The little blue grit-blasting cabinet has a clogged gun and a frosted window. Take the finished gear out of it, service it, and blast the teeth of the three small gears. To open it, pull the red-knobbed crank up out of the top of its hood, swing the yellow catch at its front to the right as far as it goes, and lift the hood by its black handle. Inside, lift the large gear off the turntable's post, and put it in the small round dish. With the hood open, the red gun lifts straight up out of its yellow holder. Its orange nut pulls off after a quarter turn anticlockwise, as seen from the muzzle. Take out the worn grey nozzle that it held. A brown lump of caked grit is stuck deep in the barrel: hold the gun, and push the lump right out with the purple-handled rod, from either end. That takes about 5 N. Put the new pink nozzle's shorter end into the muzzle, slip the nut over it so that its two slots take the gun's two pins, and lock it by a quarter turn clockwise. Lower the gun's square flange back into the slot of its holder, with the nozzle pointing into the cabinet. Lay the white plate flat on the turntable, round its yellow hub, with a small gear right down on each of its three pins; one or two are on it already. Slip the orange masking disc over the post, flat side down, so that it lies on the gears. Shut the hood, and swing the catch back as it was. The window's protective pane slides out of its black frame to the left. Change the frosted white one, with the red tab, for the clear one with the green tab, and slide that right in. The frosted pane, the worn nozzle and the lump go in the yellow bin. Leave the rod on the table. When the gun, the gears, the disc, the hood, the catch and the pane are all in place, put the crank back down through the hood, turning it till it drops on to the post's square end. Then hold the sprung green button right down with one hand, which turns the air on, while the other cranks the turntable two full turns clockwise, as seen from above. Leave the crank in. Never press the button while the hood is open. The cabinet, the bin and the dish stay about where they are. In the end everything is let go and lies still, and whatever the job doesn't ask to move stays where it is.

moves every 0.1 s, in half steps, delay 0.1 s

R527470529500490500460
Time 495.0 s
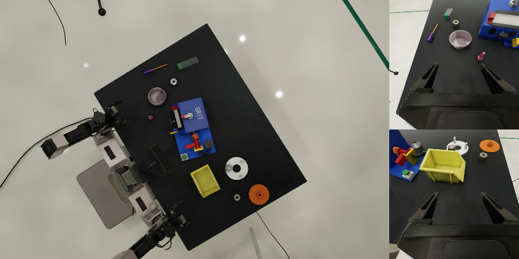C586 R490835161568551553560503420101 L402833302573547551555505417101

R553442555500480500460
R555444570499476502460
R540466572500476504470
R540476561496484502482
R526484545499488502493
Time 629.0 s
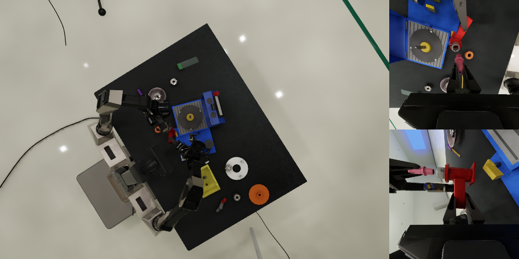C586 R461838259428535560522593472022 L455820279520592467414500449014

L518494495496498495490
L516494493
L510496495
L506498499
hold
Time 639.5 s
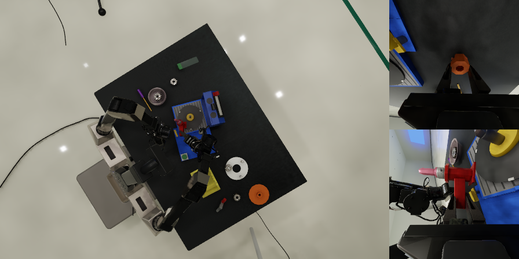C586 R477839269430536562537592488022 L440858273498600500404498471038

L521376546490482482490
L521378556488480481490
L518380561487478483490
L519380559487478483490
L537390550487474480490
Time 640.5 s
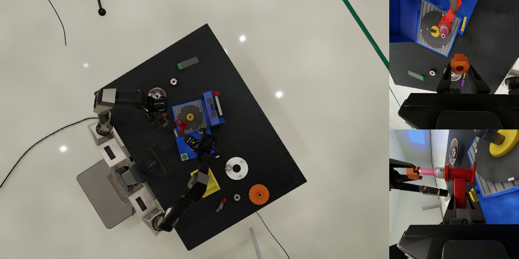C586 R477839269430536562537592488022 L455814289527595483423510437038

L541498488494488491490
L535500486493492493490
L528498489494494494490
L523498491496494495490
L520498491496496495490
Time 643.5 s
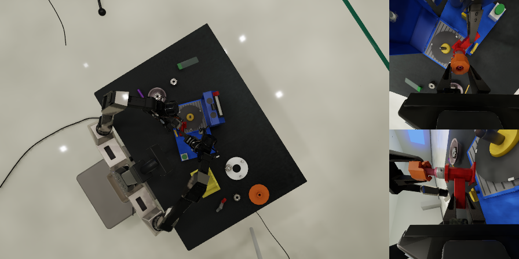C586 R477839269430536562537592488022 L473822283539590480434512426038

L508528495
L505526496
L504522498
L506518499
L507518497
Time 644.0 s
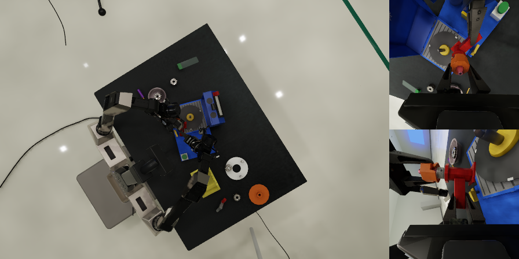C586 R477839269431536562537592488022 L474826282539590480434512426038

L508520495
L508520495
L506512499
L503506499
hold
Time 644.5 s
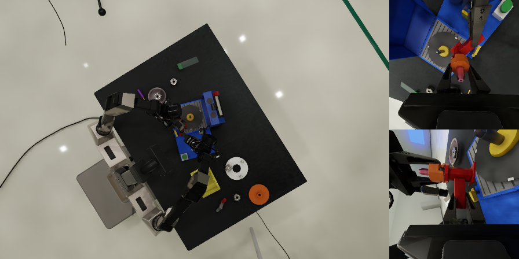C586 R477839269431536562537592488022 L475829282538590480434512426038

hold
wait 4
L500504500505516496490
L500504500511530493490
L499502502514534492490
L499500502514534492490
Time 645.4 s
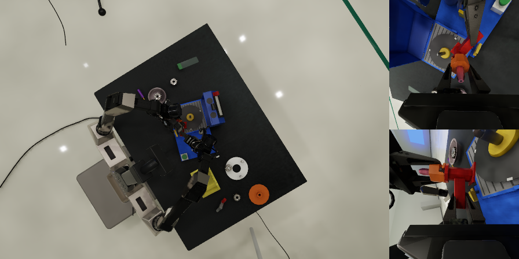C586 R477839269431536562537592488022 L475830282539590479425518437038

L499498502514534492490
L497500501514532492490
L497498501513532491490
L497498501514534492490
L499500502514534492490
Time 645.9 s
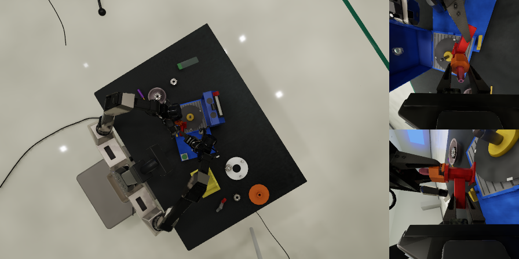C586 R477839269431536562537592488022 L475830282539590479412529462038

L500500500514532492490
L500500500514532492490
L499500502514532492490
L499498502514532492490
L499498502514534492490
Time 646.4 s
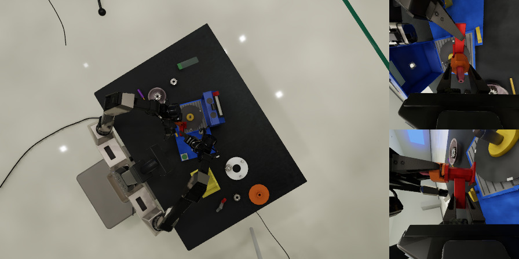C586 R477839269431536562537592488022 L475830282539590479408539498038

L499500502514534492490
L499500502514532492490
L497500501514532492490
L497500501514534492490
L499500502514534492490
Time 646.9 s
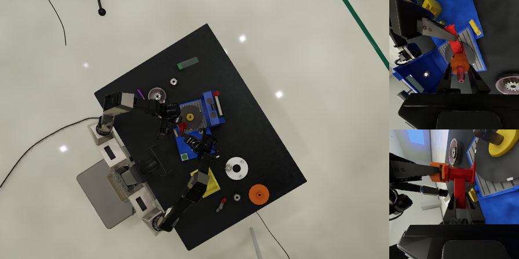C586 R477839269431536562537592488022 L476830282539590479416544531038

L499500502514532492490
L499500502514532492490
L497500501514532492490
L499500502514532492490
L499500502514534492490
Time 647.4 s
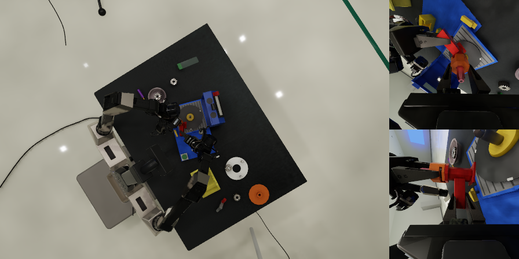C586 R477839269431536562537592488022 L476830282539590479433543560038

L499500502509520496490
L497500501503506499490
hold
hold
L496502500
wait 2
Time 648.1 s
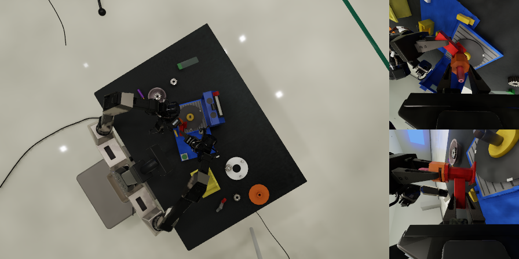C586 R477839269431536562538592488022 L476829282539589479441542569038

L497502501502500501514
L497500501502500501514
L498500499499500502512
R507508500
R509510501
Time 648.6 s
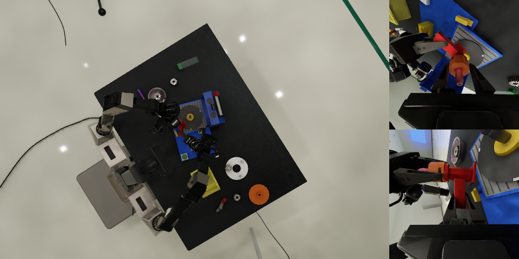C586 R476838269429535562536593489022 L475830282538590479442541570050

R507506500
R507506500
R504504500
R502504501
hold
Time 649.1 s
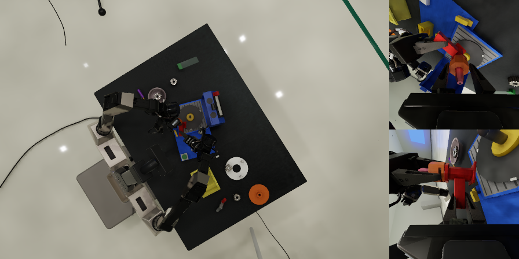C586 R477838269430536562537592489022 L475830282538590479442541570050

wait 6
L489474507
L478446512
L476430516
L476440520494486494500
L472460522487472494500
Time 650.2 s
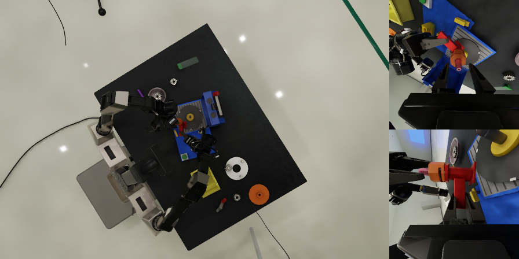C586 R477839269430536562537592489022 L472822284538590479440541569050

L470480521483466497500
L471494520483466497500
L474500519483466497500
L474502519482466498500
L474502519481466497500
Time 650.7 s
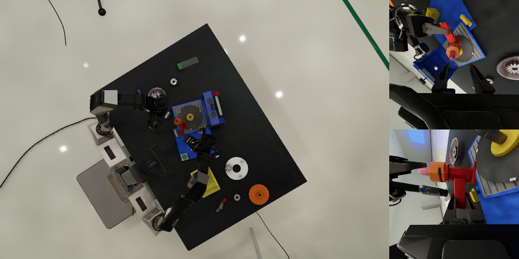C586 R477839269430536562537592489022 L466819287545586477426551545050

L474502519483464497500
R514500497498512489490 L474502519483464497500
R528500494497524479490 L475500517483466497500
R531488489497530475490 L474502519483466497500
R532478490500530474490 L474504519483466497500
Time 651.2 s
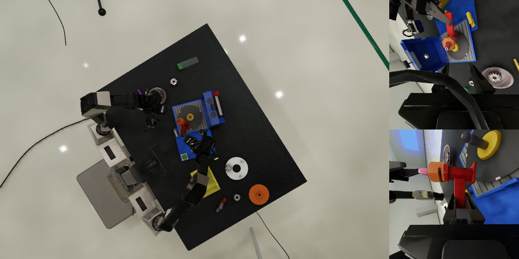C586 R481842269442545568544587481022 L461819292555581479418557508050

R525476490500528474490 L474504519482464498500
R521480489497528475490 L475502517482464498500
R519482488494528475490 L475502517483466497500
R516482489494528475490 L475502517483466497500
R516482489494526472490 L474504519483466497500
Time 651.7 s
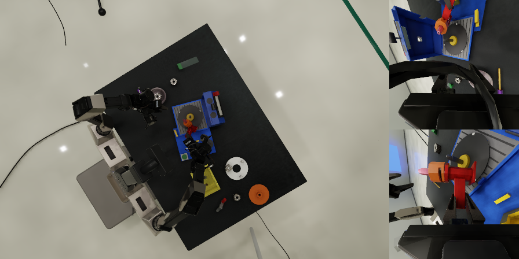C586 R488841266470558575556575464022 L456820296561577483421557477050

R513482487493526474490 L477504518483466497500
R511484486492526476490 L475504517483466497500
R510484485490526475490 L475502517483466497500
R505486484487526475490 L475502517483466497500
R501486484487526475490 L475502517483464497500
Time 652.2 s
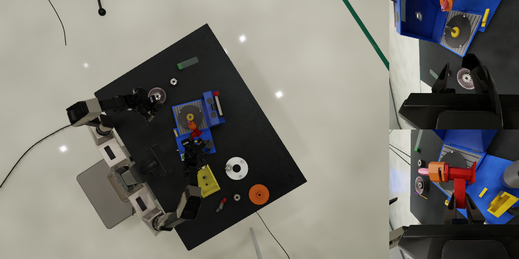C586 R493840261507571570560553440022 L451821301568573492437552442050

R497488482486524477490 L475504517482464498500
R494492480482522479490 L475504517482466498500
R492494479480522480490 L477504518483466497500
R489494479478522479490 L474504519483466497500
R487496480476522478490 L475504517483466497500
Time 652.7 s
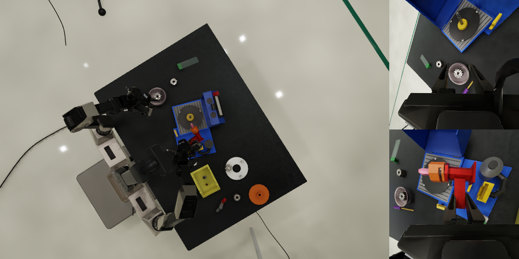C586 R494839255536576553553530421022 L445822305570571501460541418050

R487496480476522478490 L474504519484464499500
R487500483478520482490 L475504517484466499500
R488502485480516483490 L475504517483466497500
R490516486482514484490 L474506519483464497500
R490528486482514484490 L474506519484466499500
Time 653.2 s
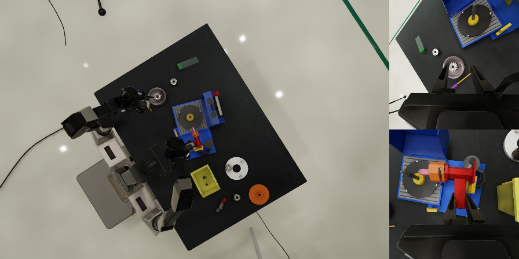C586 R493839249557576530540507408022 L440822309570571511488526404050

R492532490488508490490 L475504517484466499500
R493530500494500494490 L475504517482464498500
R497514501 L476506516485468498500
R502504497 L479506515487474499500
R504498498 L481504512488478500500
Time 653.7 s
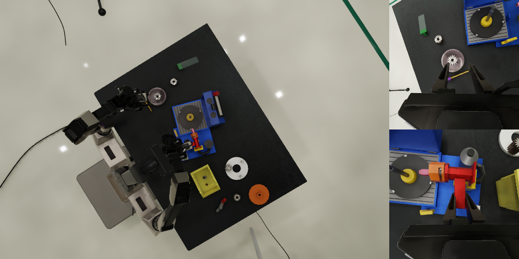C586 R491844248562575524535500407022 L435823313567572520517511402050

R504496498 L489504507494486501500
R504496498 L491502506496488500500
R504496498 L489502507492484497500
R504496498 L485502509491480499500
L486502508491484499500
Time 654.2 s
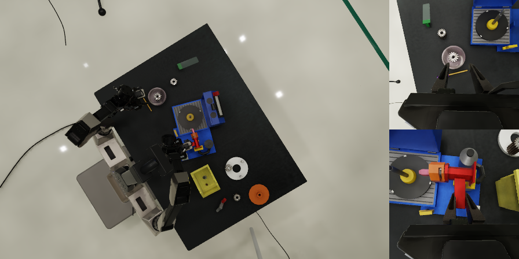C586 R491844248562575523535500406022 L432824316564573524531504405050

L492502505496492500500
L496502502
hold
hold
R501510498
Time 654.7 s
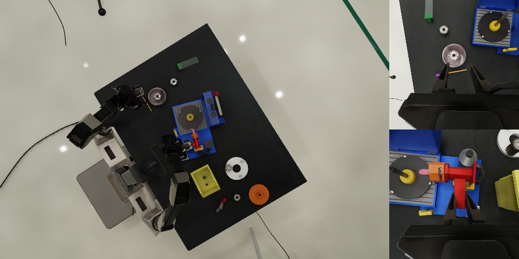C586 R491844248562575523535499406022 L431824316563573525536501407050

R500516496500502500490
R502516494
R499514497
R500514500
R500516500
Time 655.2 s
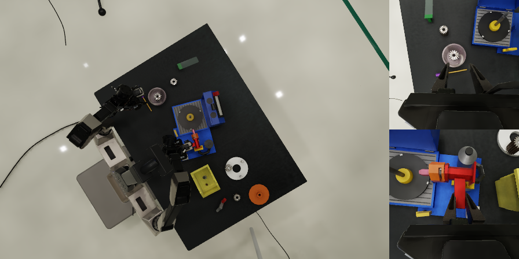C586 R492846247563574523535499406022 L431824316563573525536501407050

R500518500
R499518502
R499518502
R497514501
R498508499
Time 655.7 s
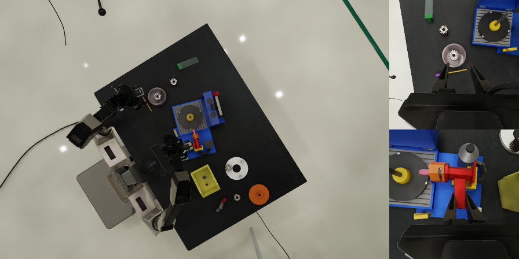C586 R492849247563574523534500406022 L431824316563573525536501407050

R497506501
R497504501
R497504501
R497504501
R499504502
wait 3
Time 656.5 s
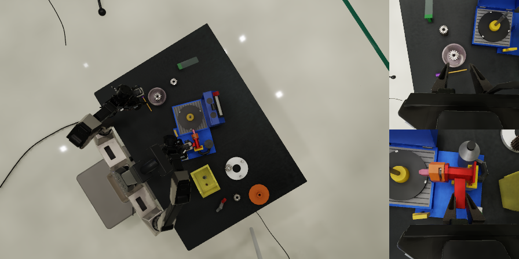C586 R492850247563575523535499406022 L431824316563573525536501407050

hold
R500508500
R500516500
R500520500
R500520500
R500516500
R500514500
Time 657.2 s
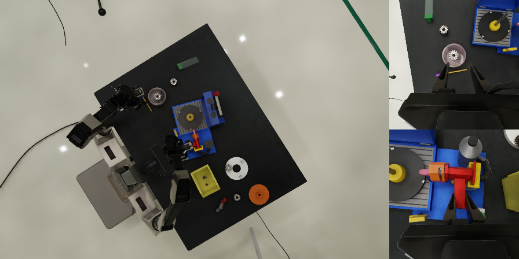C586 R492853248563574523534500406022 L431824316563573525536501407050

R500514500
R500514500
R500510500
R500504500
hold
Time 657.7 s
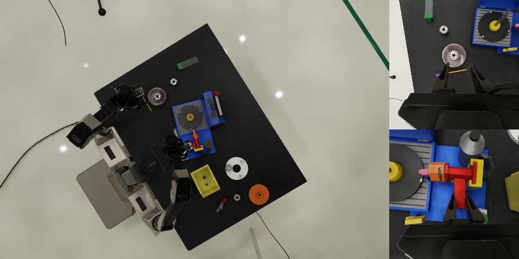C586 R492855248563574523534500406022 L431824316563573525536501407050

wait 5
R500504500499500502514
R500502500500500500512
R500502500500500500510
hold
hold
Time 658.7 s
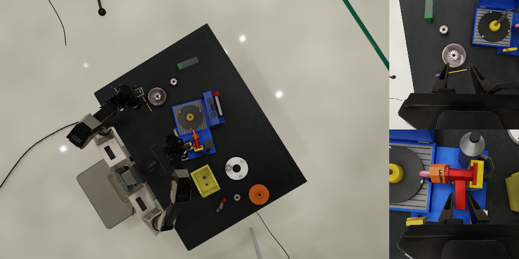C586 R492855248563574523534501406032 L431824316563573525536501407050

hold
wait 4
R483478494500500500530
R464458486500500500530
R490442470503498495518
R531436451505498492500
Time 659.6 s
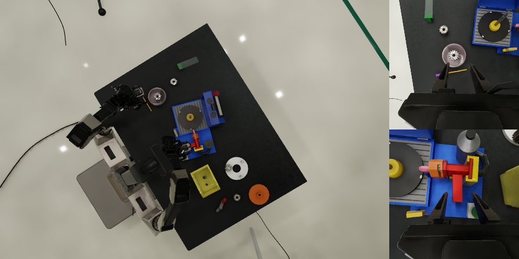C586 R489852245563574522535498406060 L431824316563573525536501407050

R559446440506504490500
R566456445508506491500
R564466451508504491500
R542478467506504494500
R540478466506504494500
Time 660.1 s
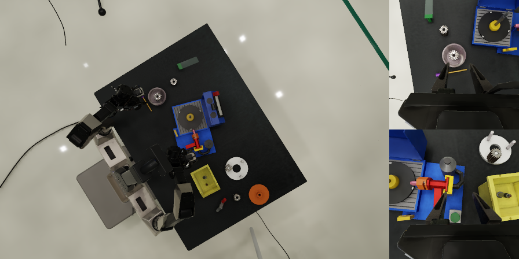C586 R500842234569568524535499406062 L431824316563573525536501407050

R548476462504502493500
R559474447505502492500
R543476466506504494500
R541476465506504494500
R548476462505502492500
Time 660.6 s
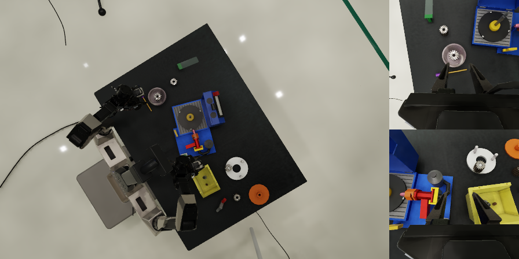C586 R510837226572564526534499406062 L431824316563573525536501407050

R560472450506504490500
R540476466506504494500
R539478465506504494500
R548476462505500492500
R559472447505504489500
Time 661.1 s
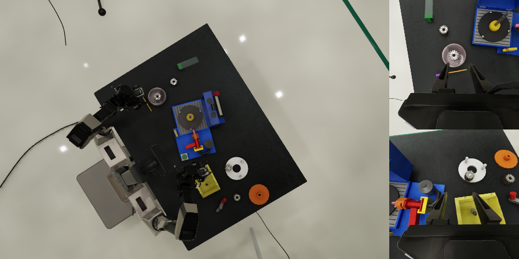C586 R520833217576559528535499406062 L431824316563573525536501407050

R541476465504504493500
R539478465504504493500
R549476460505502492500
R559472447505504489500
R540474463504504493500
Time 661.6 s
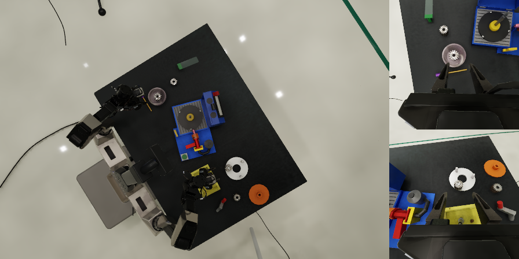C586 R530830210579555529534500406062 L431824316563573525536501407050

R539476465504502493500
R547474459504500490500
R560470446503504488500
R540476463503504492500
R538478462503504492500
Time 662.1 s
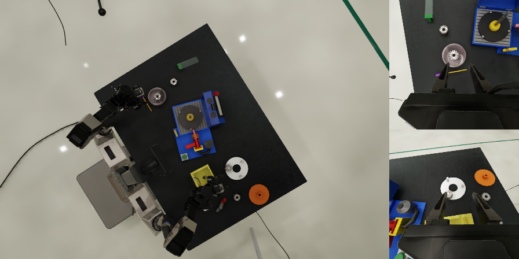C586 R542824199582548530534501406062 L431824316563573525536501407050

R547478459503502492500
R559472445502504489500
R539478465503504492500
R536494461499504497500
R542508453499500502500
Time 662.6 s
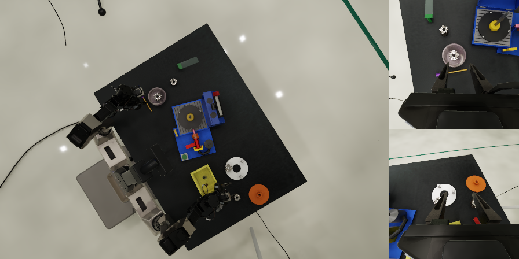C586 R551821190584544531534501406062 L431824316563573525536501407050

R549514437498504503500
R534538443494506513500
R521558452493504519500
R513568456492502523500
R509544470493504515500
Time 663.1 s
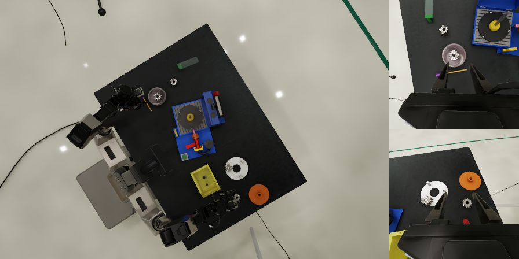C586 R558828179580553529534501406062 L431824316563573525536501407050

R504546474493502515500
R499556476493500519500
R499566468491502522500
R501550477495502516500
R502538482495500511500
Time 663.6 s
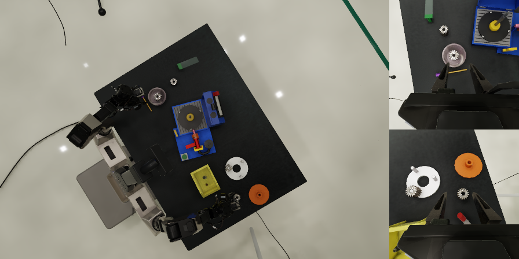C586 R558841173571566525532501405062 L431824316563573525536501407050

R501536484495500511500
R501534484495500511500
R502530485496500510500
R503524488497500508500
R503518492497500505500
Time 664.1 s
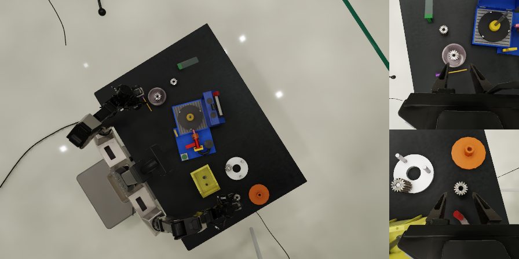C586 R557849170564573523533501405062 L431824316563573525536501407050

R503516492497502505500
R503514492497500505500
R503514492
R503514492498500503500
R503510495
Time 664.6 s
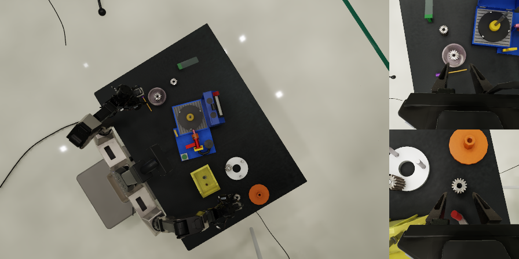C586 R557853168561576522532501405062 L431824316563573525536501407050

R502504497
hold
R503498499
R503498499
R503498499
R503498499
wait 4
R512514503
R520524506
R522532507
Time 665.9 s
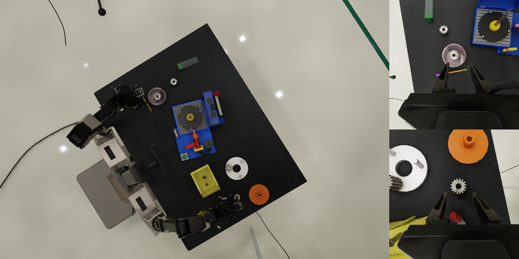C586 R558854168561576521532501405062 L431824316563573525536501407050

R516528508
R514522509
R509518508
R509516508
R509514508
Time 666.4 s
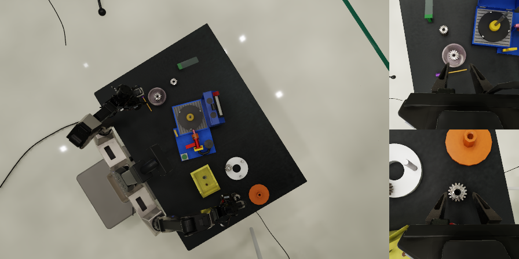C586 R562860168561577521532500405062 L431824316563573525536501407050

R509514508
R507514507
R503510507
R501504506
R500500507
